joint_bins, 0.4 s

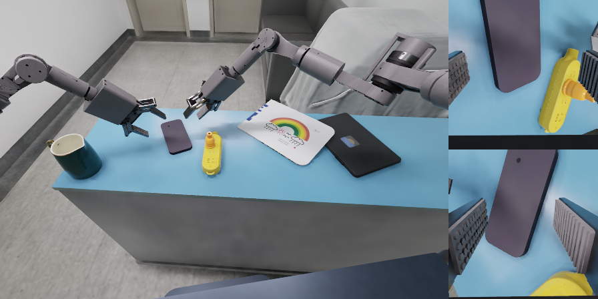R joints -24 76 52 -55 86 67 8, 637 19 95, 10 65 -75, 49 -69 -53, 51. L joints 27 69 -55 -81 -78 72 -65, 605 143 88, 17 -61 -77, 13 -76 63, 80. Torso joints 51. Base. Head -8 48. Camera 58 -7 556, 66 -9 -75, -14 -99 -1

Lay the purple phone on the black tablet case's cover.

128 137 132 147 128 122 133 166 134 128 121 147 117 124 146 255 128 128 128 128 128 128
